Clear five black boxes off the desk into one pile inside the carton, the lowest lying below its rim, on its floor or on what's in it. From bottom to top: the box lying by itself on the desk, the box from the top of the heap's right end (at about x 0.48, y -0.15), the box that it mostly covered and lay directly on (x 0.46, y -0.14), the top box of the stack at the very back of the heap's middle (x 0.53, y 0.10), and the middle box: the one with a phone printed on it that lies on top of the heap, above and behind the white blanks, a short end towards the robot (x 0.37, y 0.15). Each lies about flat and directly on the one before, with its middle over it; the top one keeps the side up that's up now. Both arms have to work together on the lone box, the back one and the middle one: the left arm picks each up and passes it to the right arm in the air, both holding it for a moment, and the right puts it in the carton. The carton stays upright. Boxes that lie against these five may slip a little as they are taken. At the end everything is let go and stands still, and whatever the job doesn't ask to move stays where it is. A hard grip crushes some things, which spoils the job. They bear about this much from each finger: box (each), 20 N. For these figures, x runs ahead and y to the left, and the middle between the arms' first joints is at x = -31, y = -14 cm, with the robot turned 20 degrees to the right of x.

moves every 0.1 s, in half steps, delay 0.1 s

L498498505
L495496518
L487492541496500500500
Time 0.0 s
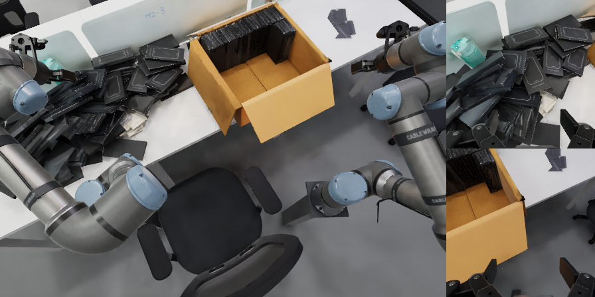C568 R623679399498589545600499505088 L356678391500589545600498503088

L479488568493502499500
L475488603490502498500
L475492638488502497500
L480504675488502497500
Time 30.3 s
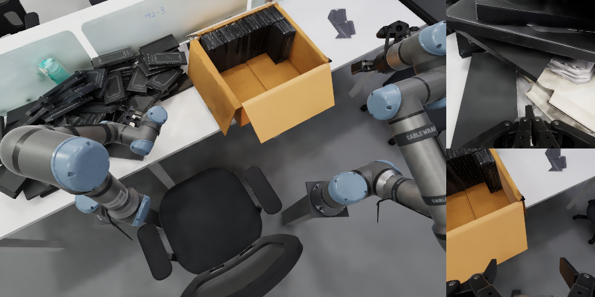C568 R623679399498589545600499505088 L387770380441580510517500599000

L500510500
L500508500
L499508498
L501510497
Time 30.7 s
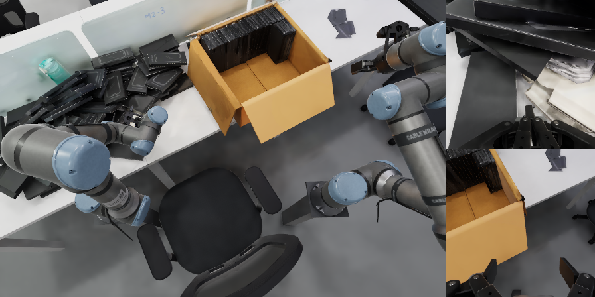C568 R623679399498589545600499505088 L388771380441580510517500599000

L501510497
L501512497
L501510497
L498510496
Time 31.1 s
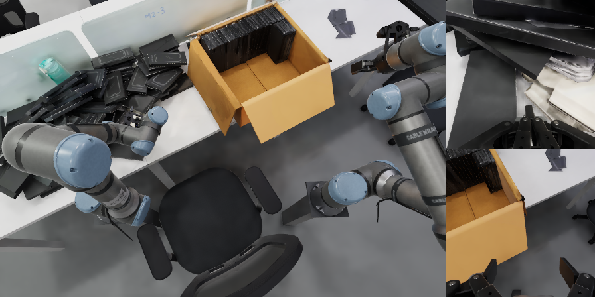C568 R623679399498589545600499505088 L388772380441580510517500599000

L498510496
L498510496
L498510496
L499508494
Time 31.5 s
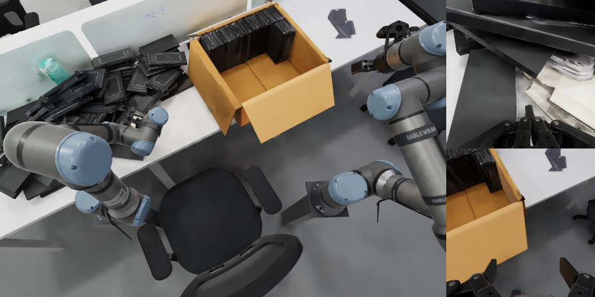C568 R623679399498589545600499505088 L388773380441580510517500599000

L499508494
L499506492
L499504492
L500504491
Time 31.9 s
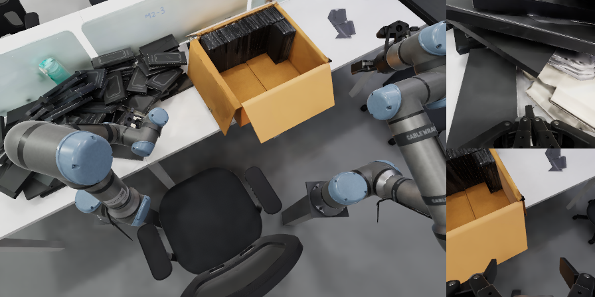C568 R623679399498589545600499505088 L387773380441580510517500599000

L500504491501502502500
L502502490
L500502491
L500502489
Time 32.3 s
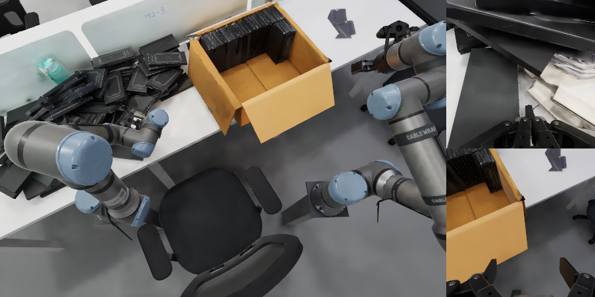C568 R623679399498589545600499505088 L388774379441580511517500598000

L500500489501502502500
L500500489
L500500491501504502500
L502500490
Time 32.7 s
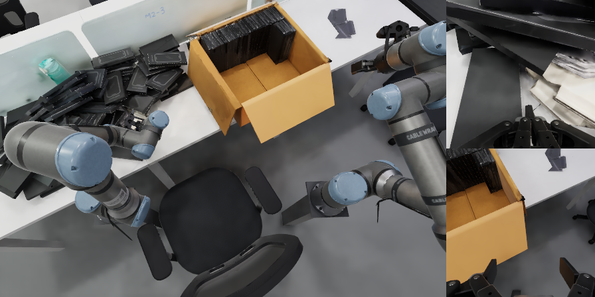C568 R623679399498589545600499505088 L388774378440579511518500598000

L502500490501504502500
L502502490500506500500
L502502490
L502502490498506501500
